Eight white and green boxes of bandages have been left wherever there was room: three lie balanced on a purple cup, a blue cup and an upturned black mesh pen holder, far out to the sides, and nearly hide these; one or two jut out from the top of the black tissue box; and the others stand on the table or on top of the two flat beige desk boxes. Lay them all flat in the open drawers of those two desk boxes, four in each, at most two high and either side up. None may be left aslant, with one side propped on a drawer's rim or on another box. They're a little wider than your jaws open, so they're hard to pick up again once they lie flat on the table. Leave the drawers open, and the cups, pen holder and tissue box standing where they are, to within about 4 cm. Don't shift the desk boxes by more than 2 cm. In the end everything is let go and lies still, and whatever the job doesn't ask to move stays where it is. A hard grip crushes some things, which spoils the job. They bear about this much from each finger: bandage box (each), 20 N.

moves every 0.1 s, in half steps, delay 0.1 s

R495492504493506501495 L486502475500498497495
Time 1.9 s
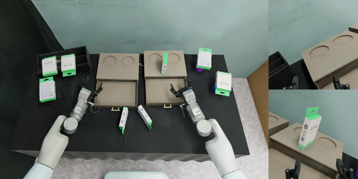C564 R555705363470512595590470533070e596679225 L445706365529514594590530468070e406676228

R489486506487510503495 L471504449501496494495
R481474508486512505490 L473516430499496493490
R482474509485512504490 L486522423499496493490
R479470509486512505490 L492522421499496493490
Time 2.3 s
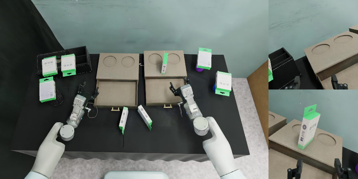C564 R553704364477522595592474528061e595679225 L441706356528511595592527470061e403675220

R489478506492508503491 L494516449498498497491
R486482505492508503494 L499516450498498497494
R489484509487512503500 L502512438499496493500
R480472510486512505500 L506522419498496491500
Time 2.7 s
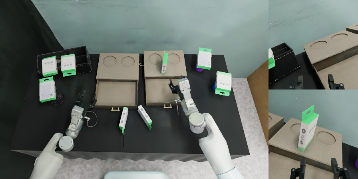C564 R551701365484530594595478523050e592681227 L441708345526510596593523472051e401674211

R488476507494506505500 L504516449
R488478507492506503500 L509516450498498497500
R489484509487512503500 L513512439501496494500
R480470513488512504500 L518522422498496491500
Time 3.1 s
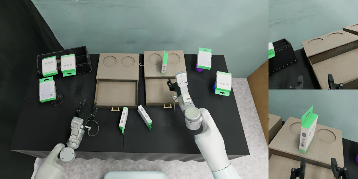C564 R549698366490538592597482518050e588682231 L442709334524508597595520475051e401672203

R486478508492506503500 L514518449498498494500
R488478507492508503500 L518516451499498496500
R488482507487512503500 L523514442501496494500
R477472510486512505500 L534522426498496491500
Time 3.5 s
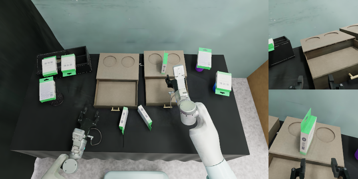C564 R547695367496546589598485513050e581683236 L445711323522506597596517477051e402671196

R487478510494508505500 L520516451497498492500
R487482510494508505500 L523516454498498494500
R489486509485512504500 L531514445499496493500
R479474512484512505500 L543522431498496491500
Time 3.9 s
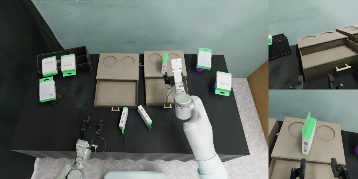C564 R545692368501553585599487506050e573683241 L450713313520505598597513479051e405671189

R485478509492506503500 L524514456498498494500
R486482508494508505500e476488528 L527516459498498494500
R491486507485512504500e465482537 L538514451499496493500
R480476513485512504500 L551522438497496492500
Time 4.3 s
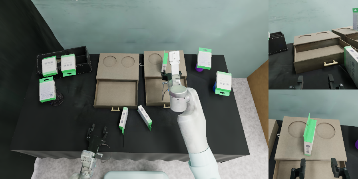C564 R543690369506561579600490500050e565681248 L456715304518503598598509481051e409671184

R485480509492506503500 L531516461496496495500
R483484508491506505500 L534516466498496494500
R489486509487512503500e490468543 L546514462499496493500
R484478512487512503500 L554518458498496491500
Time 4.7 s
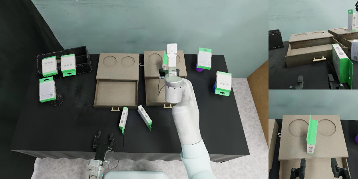C564 R540687370510568572599492494050e557677255 L464717297516502599599505484051e415672180

R489480511493506501500 L537514469498498494500
R488488514494504502500 L532512485
R493496513494506502500 L531510494
R490494513494506502500 L532508498499498498500
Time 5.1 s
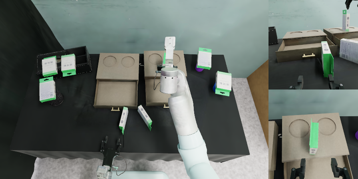C564 R538685373513573567599493489050e555672261 L472719292515502599599502485051e421673178

R491494512494504502500e508476524 L524504504
R492496509e521478524 L521500507
R507494509498504497500 L518500507
R501498507 L516500505502498499500
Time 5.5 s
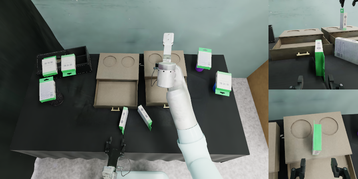C564 R536684374514575564599493486050e555668265 L477720292514503599599501486051e425675178

R493496508497502500500e512482516 L515500506
R495498506496502501500e519480518 L515500506
R506494508 L512498506
R504496505 L505498504
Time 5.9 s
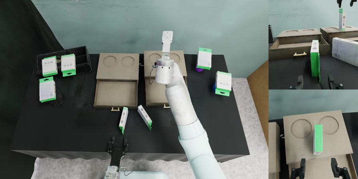C564 R535684376514577562599494485050e556665268 L480721292514502599599501486051e428676178

L501498504
L501498504
L501498504
L501498504
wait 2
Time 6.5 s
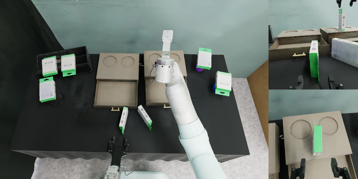C564 R536684376515577562599493485050e556664268 L480721292514502599599501486051e428677179

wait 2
R506522518 L502500529500502497500
R511546537 L505502559503506498500
R520554542499502496495 L506496574504504499495
R517550542499502496495e526466523 L505496572503500500495
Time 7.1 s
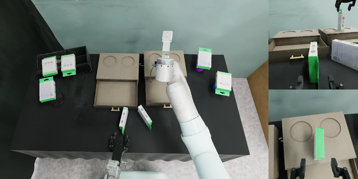C564 R536690381514577562599494485049e558662270 L481721300516502599599500484050e429679183

R512536531499500498490e523468520 L506494554502500499490
R517522522500500497490 L504496538502500499490
R507510512502500499490 L502498519501500502490
R501506504500500497490 L500500510500500500490
